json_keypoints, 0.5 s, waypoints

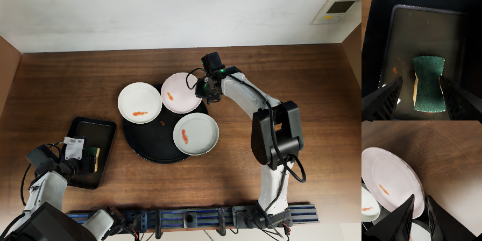R 476 -74 50, 28 20 -94, -17 -95 -25, 27. L 223 388 34, 45 3 -89, -2 -100 -4, 71. Camera 69 27 791, 37 -1 -93, -4 -100 0
{"right": {"points": [441.9, -97.6, 162.3, 479.8, -51.1, 55.7, 471.6, -96.2, 43.6]}, "left": {"points": [168.7, 385.1, 140.8, 221.8, 343.1, 31.8, 223.4, 433.7, 35.4]}}

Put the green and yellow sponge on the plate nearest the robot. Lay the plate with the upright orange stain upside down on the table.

{"right": {"points": [437.5, -99.2, 155.3, 471.9, -66.6, 44.6, 468.4, -85.6, 39.7]}, "left": {"points": [165.6, 374.9, 124.0, 216.0, 361.4, 15.1, 216.1, 388.6, 15.2]}}
